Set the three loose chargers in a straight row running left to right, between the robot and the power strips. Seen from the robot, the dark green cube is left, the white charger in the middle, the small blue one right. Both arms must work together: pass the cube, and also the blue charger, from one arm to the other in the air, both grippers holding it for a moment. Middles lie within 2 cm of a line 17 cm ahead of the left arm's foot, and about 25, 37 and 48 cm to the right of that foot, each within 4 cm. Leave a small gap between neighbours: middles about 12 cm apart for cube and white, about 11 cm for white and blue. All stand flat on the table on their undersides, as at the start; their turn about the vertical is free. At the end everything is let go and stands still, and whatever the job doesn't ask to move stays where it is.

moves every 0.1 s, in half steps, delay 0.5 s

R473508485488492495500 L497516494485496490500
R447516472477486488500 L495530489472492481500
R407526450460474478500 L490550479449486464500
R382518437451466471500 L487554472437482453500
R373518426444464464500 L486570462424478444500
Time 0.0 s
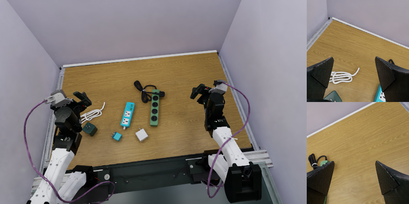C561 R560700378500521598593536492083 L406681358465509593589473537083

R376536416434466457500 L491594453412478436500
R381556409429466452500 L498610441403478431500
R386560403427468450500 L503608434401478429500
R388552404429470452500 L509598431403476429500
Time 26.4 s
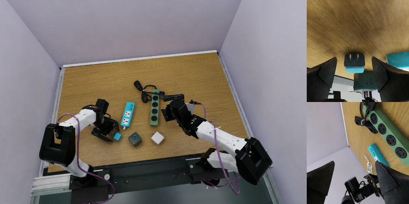C561 R510709364473550582507586450083 L441748330509599493545502589058

R485500506 L500478502
R472502513 L502454502
R453496527 L514424520512494497490
R438488534 L528396541525488493490
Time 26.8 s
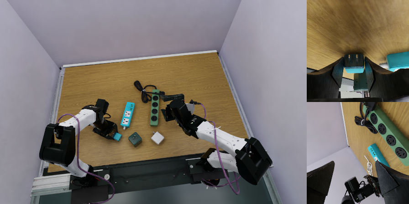C561 R510709364473550582507586450083 L441748330509599493545502589040

R440476534506502505500 L554384580552478487490
R453472529508504505500 L573386606566466483490
R476480520506506505500 L591398628579456478490
R489486513506506505500 L600402652591450476490
R497490508504504504500 L603402668599444472490
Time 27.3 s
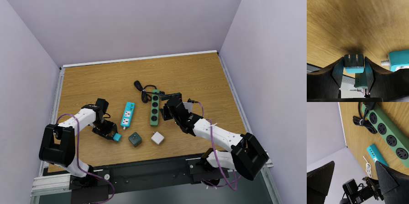C561 R506711366473552581509585448083 L441745329509599492545503589040

R500494504504504502500 L600400674604440469490
R498494504 L590396673602440467490
R498494504 L582390670600442464490
R498494504 L561402643584450469490
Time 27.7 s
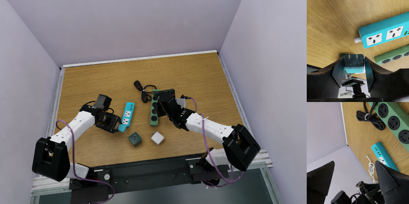C561 R499708370472551581509586449083 L454731342514596525534472590040

R498496504 L542412615569460473490
L520422579549470477490
L508430555536478482490
L504440537526486485490
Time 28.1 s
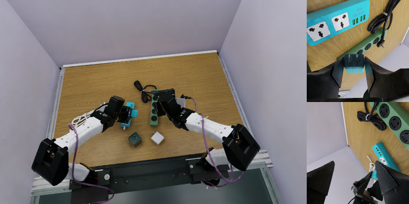C561 R499708370473551581509586449083 L467724359513579560517439577040

L505450527519490488490
L506456523517492488490
L508460519515494490490
L508462517513496489490
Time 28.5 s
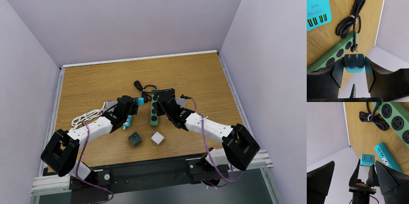C561 R499707370473550583507586450083 L474719372507561579502421561040

L507472513509498493490
L505480509507498495490
L503484506
L504488504
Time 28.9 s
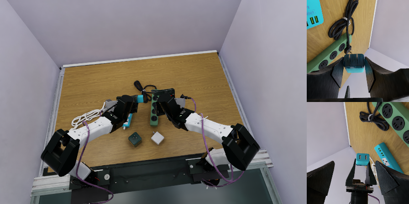C561 R498707370473549583507587450083 L473716374506557582498418557040

L504492502
L502494502
L502496500
hold
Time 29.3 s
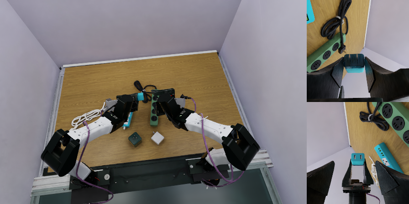C561 R498707370473549583507587450083 L474714376506553585495415553040

hold
hold
hold
R485506504
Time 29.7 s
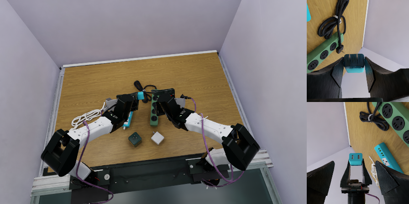C561 R498707370473549583507587450083 L474712376506552585494415552040

R470510513
R449514523
R436508533
R436498537508502505500
R442494536508502505500
R459488528508502505500
R471484523507504507500
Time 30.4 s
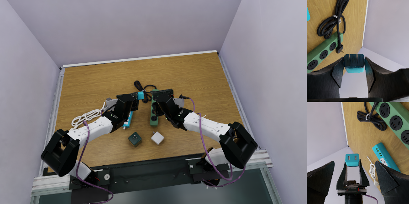C561 R496710371473552581509585449083 L474712376506552585494415552040

R486482515505504507500
R493484511506504505500
R497484510504504504500
R497484508504504504500
